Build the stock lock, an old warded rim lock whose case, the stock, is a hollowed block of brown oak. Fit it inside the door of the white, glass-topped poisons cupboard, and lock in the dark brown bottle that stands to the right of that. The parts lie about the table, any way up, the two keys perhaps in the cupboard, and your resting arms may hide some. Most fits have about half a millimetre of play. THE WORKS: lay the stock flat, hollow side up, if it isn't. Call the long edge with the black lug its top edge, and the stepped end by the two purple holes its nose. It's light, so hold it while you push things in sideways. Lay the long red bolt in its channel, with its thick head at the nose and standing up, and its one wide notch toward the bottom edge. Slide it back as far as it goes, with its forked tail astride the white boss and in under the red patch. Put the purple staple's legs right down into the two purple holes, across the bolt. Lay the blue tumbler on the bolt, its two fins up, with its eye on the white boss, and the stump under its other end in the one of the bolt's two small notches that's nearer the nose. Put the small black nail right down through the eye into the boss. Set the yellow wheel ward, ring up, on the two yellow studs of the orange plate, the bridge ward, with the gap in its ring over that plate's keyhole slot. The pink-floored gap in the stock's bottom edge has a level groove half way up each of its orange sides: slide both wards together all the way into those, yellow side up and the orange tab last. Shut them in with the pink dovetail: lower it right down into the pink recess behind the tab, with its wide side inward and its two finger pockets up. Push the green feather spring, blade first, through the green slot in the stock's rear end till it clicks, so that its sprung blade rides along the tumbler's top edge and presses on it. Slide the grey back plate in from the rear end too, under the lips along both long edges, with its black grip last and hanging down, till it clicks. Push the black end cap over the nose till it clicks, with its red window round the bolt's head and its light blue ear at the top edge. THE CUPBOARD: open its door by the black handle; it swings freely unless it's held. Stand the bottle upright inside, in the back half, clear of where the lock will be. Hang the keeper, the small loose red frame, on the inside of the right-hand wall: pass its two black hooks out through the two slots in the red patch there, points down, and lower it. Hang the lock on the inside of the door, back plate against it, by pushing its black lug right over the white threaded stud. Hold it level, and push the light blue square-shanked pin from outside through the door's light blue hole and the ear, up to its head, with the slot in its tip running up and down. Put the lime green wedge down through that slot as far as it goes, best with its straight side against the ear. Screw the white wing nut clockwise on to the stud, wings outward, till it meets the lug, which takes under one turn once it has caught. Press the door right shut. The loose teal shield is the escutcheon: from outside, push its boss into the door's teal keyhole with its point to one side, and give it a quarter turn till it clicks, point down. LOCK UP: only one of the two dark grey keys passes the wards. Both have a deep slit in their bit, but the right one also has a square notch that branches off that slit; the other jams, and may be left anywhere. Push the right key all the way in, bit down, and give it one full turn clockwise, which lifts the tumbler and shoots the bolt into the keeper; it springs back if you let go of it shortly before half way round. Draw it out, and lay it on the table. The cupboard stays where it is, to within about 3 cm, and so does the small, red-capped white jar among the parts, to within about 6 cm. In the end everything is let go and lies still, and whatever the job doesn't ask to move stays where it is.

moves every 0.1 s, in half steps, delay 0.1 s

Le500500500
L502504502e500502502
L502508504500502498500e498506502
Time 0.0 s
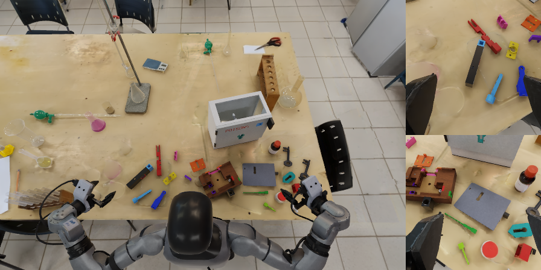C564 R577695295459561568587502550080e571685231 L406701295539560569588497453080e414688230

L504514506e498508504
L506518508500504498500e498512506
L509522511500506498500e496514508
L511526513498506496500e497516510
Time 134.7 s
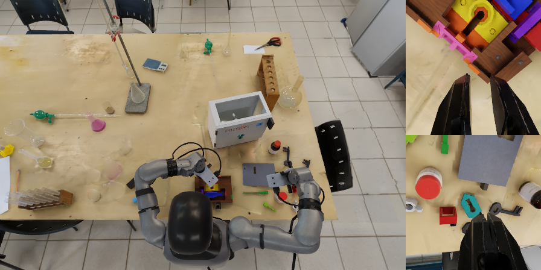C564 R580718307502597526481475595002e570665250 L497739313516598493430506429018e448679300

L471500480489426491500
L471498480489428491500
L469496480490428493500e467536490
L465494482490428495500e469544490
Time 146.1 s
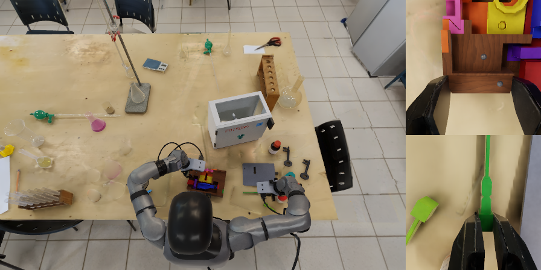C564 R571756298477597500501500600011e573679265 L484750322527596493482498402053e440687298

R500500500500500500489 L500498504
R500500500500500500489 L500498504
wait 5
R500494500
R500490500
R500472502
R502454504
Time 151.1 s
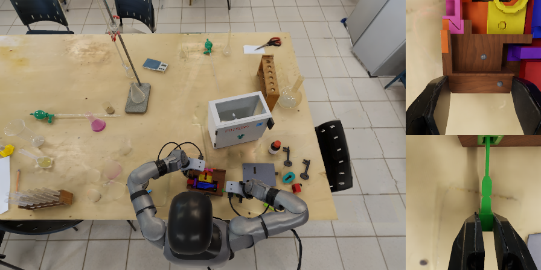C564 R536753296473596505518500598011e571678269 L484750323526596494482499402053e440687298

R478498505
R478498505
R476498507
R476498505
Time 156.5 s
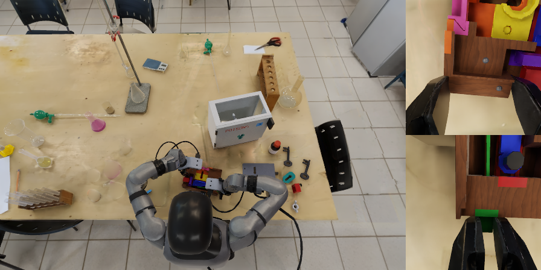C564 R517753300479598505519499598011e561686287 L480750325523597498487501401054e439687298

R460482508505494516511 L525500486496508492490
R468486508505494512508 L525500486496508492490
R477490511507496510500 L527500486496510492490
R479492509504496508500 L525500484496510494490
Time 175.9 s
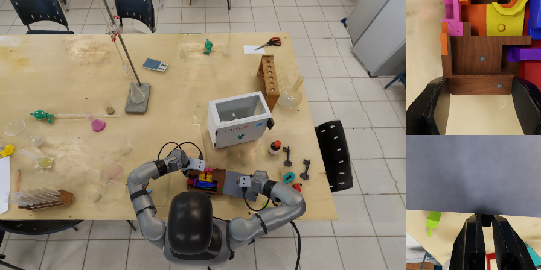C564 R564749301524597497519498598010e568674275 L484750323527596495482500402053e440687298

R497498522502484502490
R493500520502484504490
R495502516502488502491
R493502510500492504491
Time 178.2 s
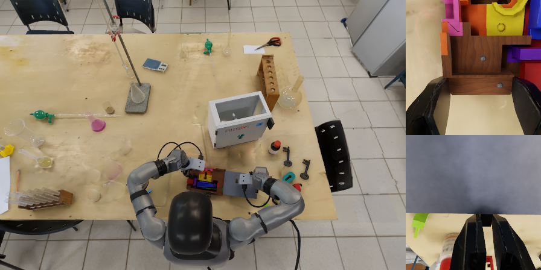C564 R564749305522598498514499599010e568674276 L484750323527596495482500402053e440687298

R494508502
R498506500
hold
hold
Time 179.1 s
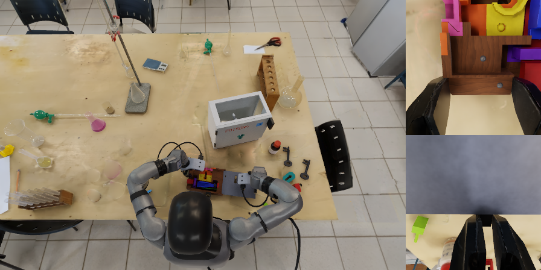C564 R562750305521598498515499599010e567675278 L484750323527596495482500402053e440687298

R488502501
R488500501
R486500503
R488500503
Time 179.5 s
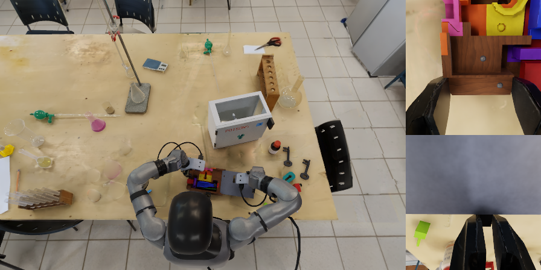C564 R561751305521598498515499599010e566675279 L484750323527596495482500402053e440687298

R488500503
R488500501
R486498501
R486498503
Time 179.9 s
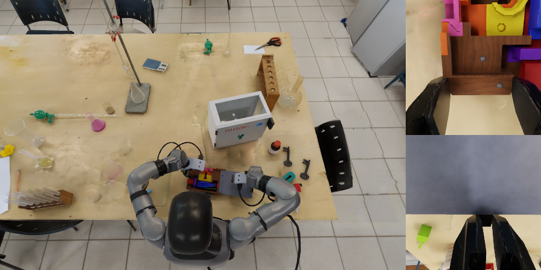C564 R559751305521598497516499599010e566676280 L484750323527596495482500402053e440687298

R484500503500500504491
R484498505
R484498505
R486498505
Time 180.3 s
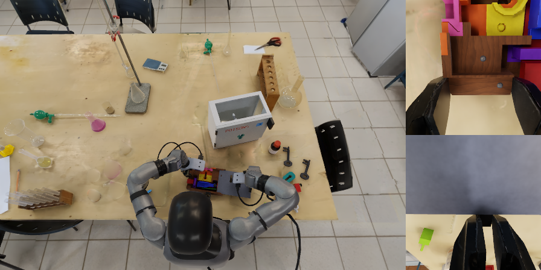C564 R557751306521598497516500599010e565676281 L484750323526596495482500402053e440687298

R486498505
R486498505
R484498505
R486498505
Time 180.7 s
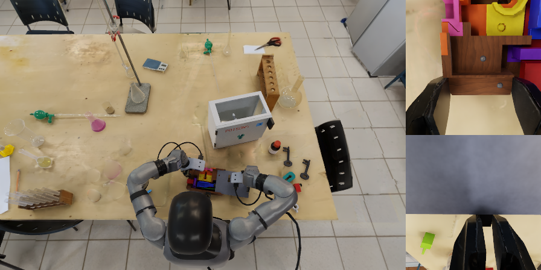C564 R555751306520598497516500599010e564677282 L484750323526596495482500402053e440687298

R488498503
R488498503
R486498503
R486498503
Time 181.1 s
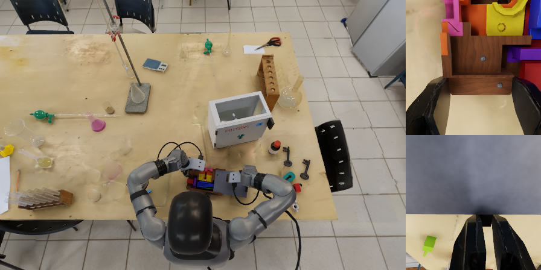C564 R553751306520598497516500599010e563677284 L484750323526596495482500402053e440687298

R486498503
R486498503
R486498505
R488498503
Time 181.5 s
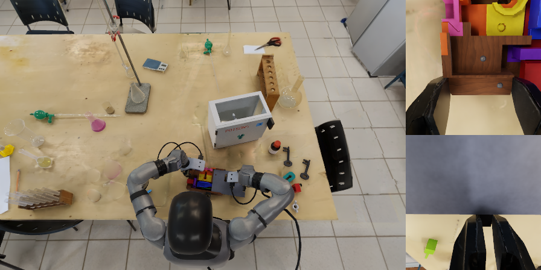C564 R551751307520598497516500599010e562678285 L484750323526596495482500402053e440687298

R488498503
R486498505
R486498505
R486498505
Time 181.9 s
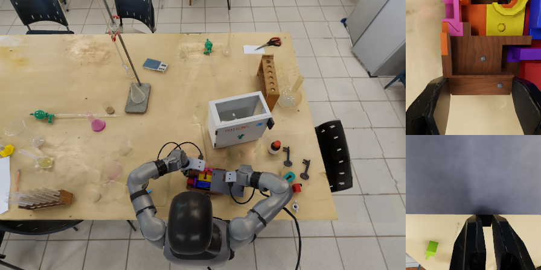C564 R549751307520598497516500599010e561678286 L484750323526596495482500402053e440687298

R486498505
R484498503
R484498503
R486498503
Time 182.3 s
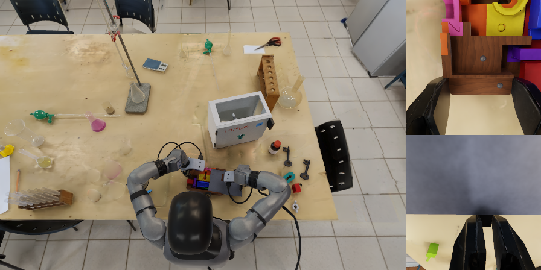C564 R547751307521598497516500599010e560679287 L484750323526596495482500402053e440687298

R486500503
R484500505
R484498505502500504491
R484498503
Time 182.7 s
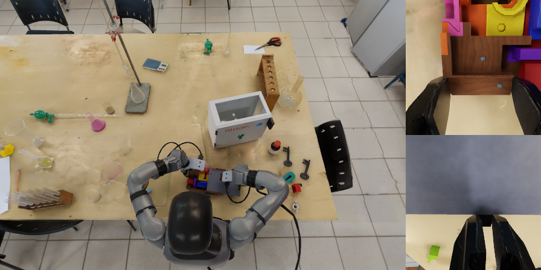C564 R545751308521598497516500599010e559679288 L484750323526596495482500402053e440687298

R484498505
R480498507
R478498507502498506491
R480498507502498506491
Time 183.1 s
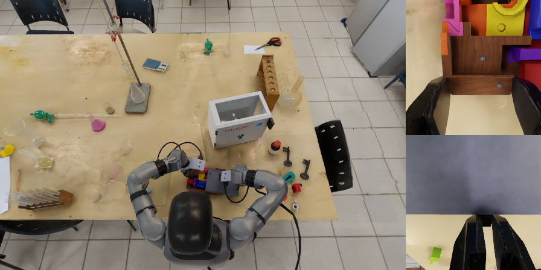C564 R544751308520598497517499599010e559680289 L484750323526596495482500402053e440687298

R480498507502498508491
R476498507502498508491
R474498508502498508491
R474498508502496508491
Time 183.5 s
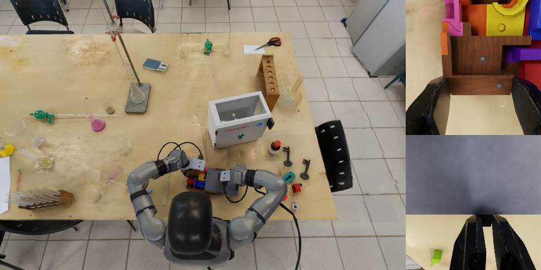C564 R542751308519598497517500598010e558680289 L483750323526596495482500402053e440687298

R478498507502496508491
R476498507502498508491
R472498508502498508491
R473498510502496508491
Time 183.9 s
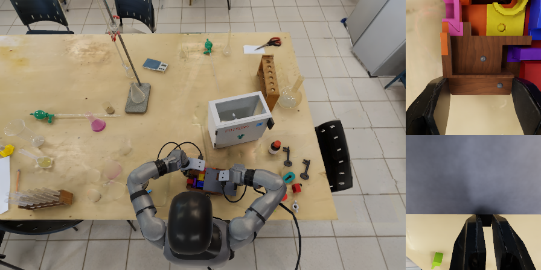C564 R540751308518598497517500598010e558681290 L483750323526596495482500402053e440687298

R476498507502496508491
R476498507502498508491
R474498508502498508491
R472498508502496508491e489492509
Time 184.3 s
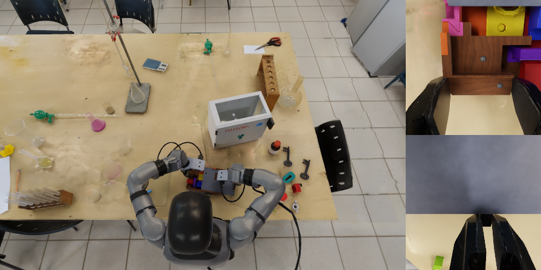C564 R538751308516599498517500598010e557681291 L483750323526596495482500402053e440687298

R476500507502496506491e490490507
R478500505502498506491
R482500505502500506491
R480500505502498506491
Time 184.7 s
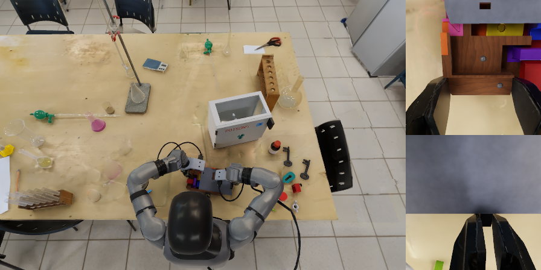C564 R536751309514599498517499599010e556680292 L483750323526596495482500402053e440687298

R476498507502496508491
R472498508503496510491
R470500508503496510491
R468500508503496510491
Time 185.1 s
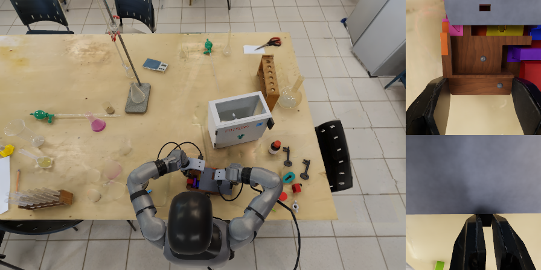C564 R536751309514599498518499598010e555681292 L483750323526596495482500402053e440687298

R466498508503496510491
R464498508503496512491
R464498508503496512491
R468500508503496512491
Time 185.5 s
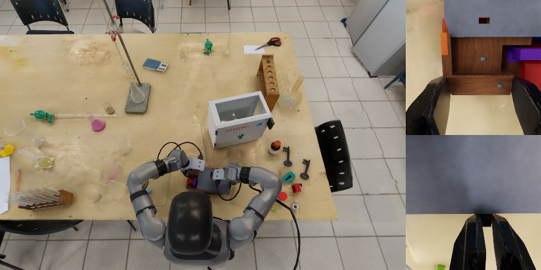C564 R533751309512599498518499598010e554681293 L483750323526596495482500402053e440687298

R476500507502496508490
R480500505502496508491e494492504
R500500500500500500491
R500500500
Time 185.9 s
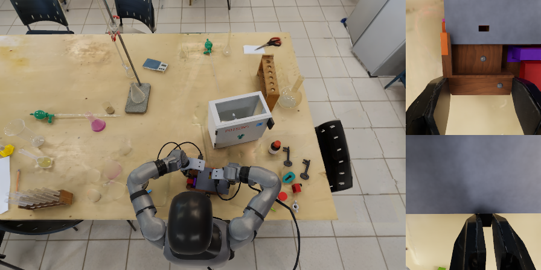C564 R532751310511599499518499598010e554681293 L483750323526596495482500402053e440687298

hold
hold
hold
R490498503
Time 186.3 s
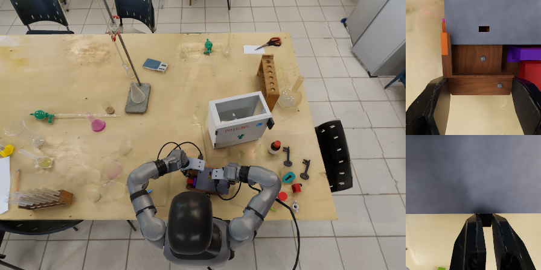C564 R532751310511599499518499598010e553680293 L483750323526596495482500402053e440687298

R482498503
R476498505
R468496508
R464496508504496506491
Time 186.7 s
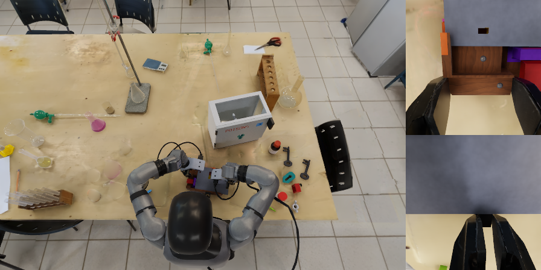C564 R532751309514599497519500598010e552681294 L483750323526596495483500402053e440687298

R459494511505494510491
R457494511505492514490
R467494510503494510491
R461494510505494512491e486486507
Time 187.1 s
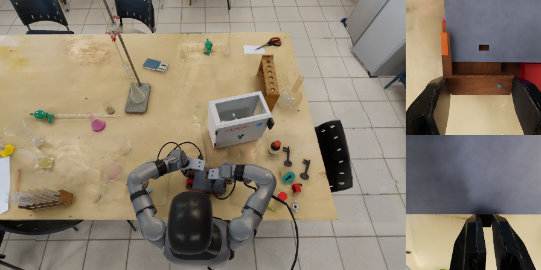C564 R528751310513599498517499598010e550681295 L483750323526596495483500402053e440687298

R457492511505494514491e484484507
R462494508503494512490
R461494510505492512491
R459492511505492514491
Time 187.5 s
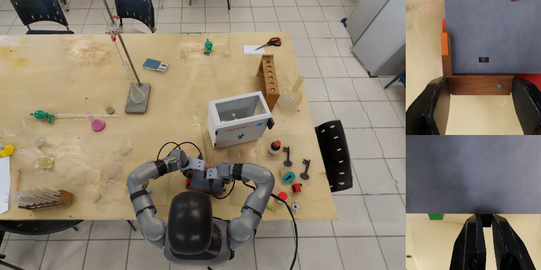C564 R526751311511599499517499599010e548680296 L483750324526597495483500401053e440687298

R461492510505492514491 L504500500
R459492511505492516491 L506500500
R455490511505492516491 L506500500
R455490511505492516491 L506500498
R455490511505492516491 L504500498
R457492511505492516491 L506500498
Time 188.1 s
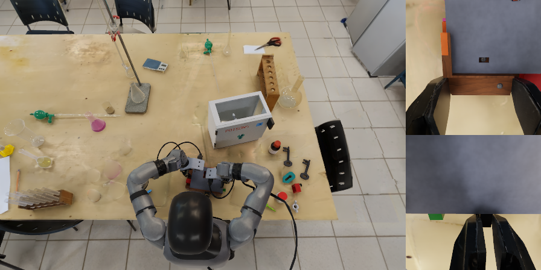C564 R525751311512599499517499599010e548680296 L482750324525597495483500401053e440687298

R457492511505492516491 L506500498
R457490511505492516491 L506500498
R457490511505492516491 L506500498
R459492511505492516491 L508500498
R459490511505492516491 L508500498
R463490510505494514491 L506500498
R467490510505494512491 L506500498
R466490508505496512491 L506500498
R468490508505496512491 L506500498
R468490508505496512491 L506500498
R469492510505494512491 L508500498
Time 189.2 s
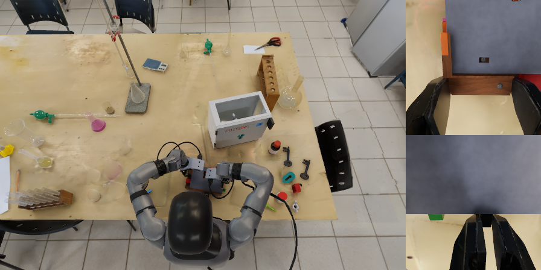C564 R525751311512599499517499598010e548680297 L482750324525597495483499401053e440687298

R467492510505494512491 L508498498
R469492510505494512491 L508498498
R469492510505494512491 L508498498
R469492510505494512491 L508500498
R467492510505494512491 L508500498
R469492510505494512491 L508498498
R469492510505494512491 L506498498500502498514
R469492510505494512491 L506498498500502498510
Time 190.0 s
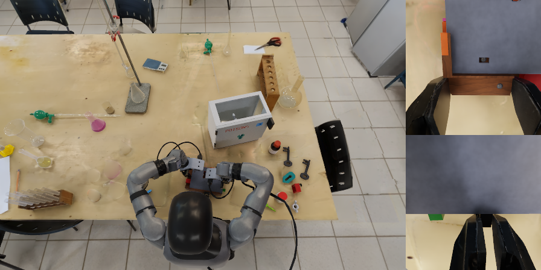C564 R525751311511599499517499598010e548680297 L482750324525597495484499401054e440687298

R468492508505494512491 L508498498500502498506
R472492508503496510491 L506500500
R474492508503496510491 L506500500
R474492508503496510491 L506500500
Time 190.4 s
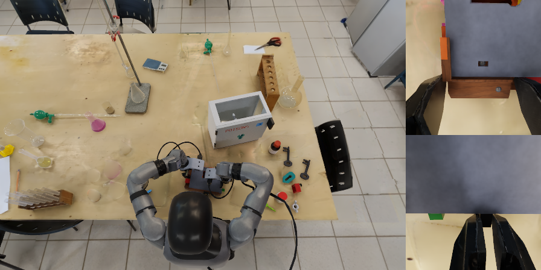C564 R524751311511599500517499599010e547680297 L482750324525597495484499401062e440687298

R474492508505496510491 L508500500
R476492507505496510491 L508500500
R476492507503496510491 L508500500
R474492508503494510491 L508498500
R476492507505494510491 L508500500
R476494507503496510491 L508498500
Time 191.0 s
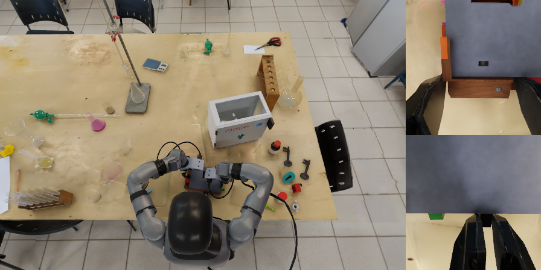C564 R524751311510599499517499599010e547680297 L482750324525597495484499401062e440687298

R476494507502496508491 L508498500
R476494507502496508491 L508498500
R476492507502496508491 L508498500
R476492507502496508491 L510498499
R478492507502496508491 L510498499
R478492507504494508491 L508494500
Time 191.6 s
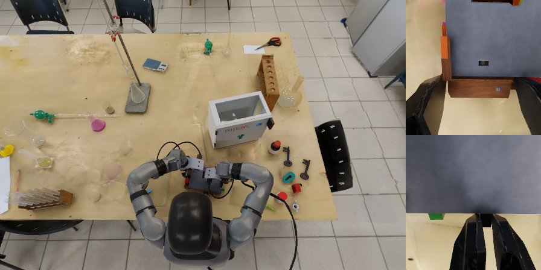C564 R524751311510599499517499599010e547680297 L482750324524597495484499401062e440687298

R478492507504494508491 L506488498
R476492507504496508491 L502468500
R476494507502496508491 L498450500
R480494507502496508491 L480446501500494498500
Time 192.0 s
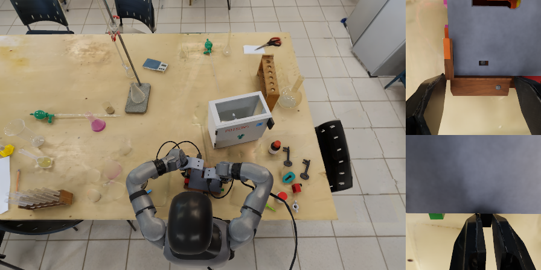C564 R523751311509600500516499599010e547680297 L482747324525597495484499401062e439685298

R492494504 L458452505498484504500
R512498501 L417474511493458512500
R514498501 L393488514489442517500
R512500501 L371498516487430521500
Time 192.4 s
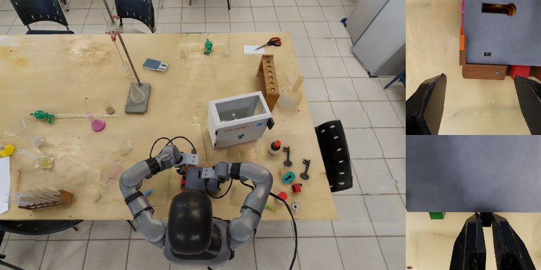C564 R519750312504600501514499599010e547680297 L474740325524597497496498400062e435680295

R508500502 L369502514489428523500
R508500502 L366502512491424523500
R506500502 L366502510493424522500
L366502508495424522500
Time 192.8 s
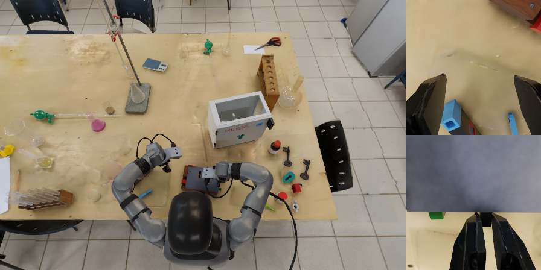C564 R520750311505600500514499599010e547680297 L453739328513599499537494407062e430679292

L364502506495424522500
L398512502497444516500
L430524496497464512500
L459524492496482508500
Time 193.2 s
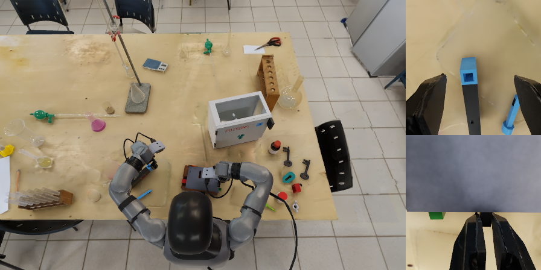C564 R520750312505600500514499599010e547680297 L436739330504600502568499426062e428679290

L473518492496488506500
L481512491496492504500
L483512489496494504500
L485510491496496504500
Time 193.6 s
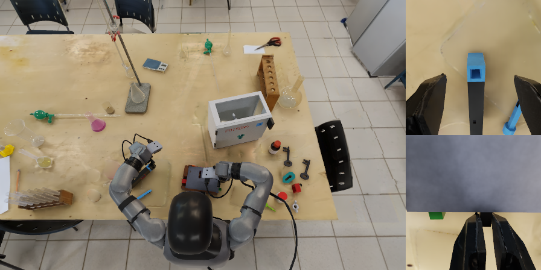C564 R520750312505600500514499599010e547679297 L433741330502600502571500429062e427680290

L485510489496496504500
L483510489494494504500
L485510489494494504500
L486508493496496504500
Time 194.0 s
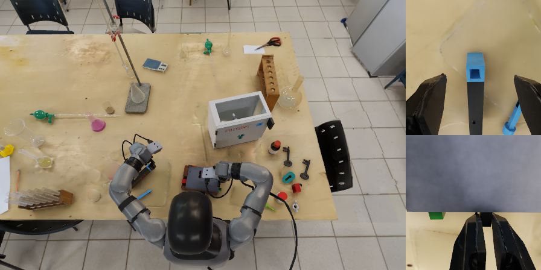C564 R520750312505600500514499599010e547679297 L433741330502600502571500430062e427680290

L490506495
L494502496
L496500500
hold
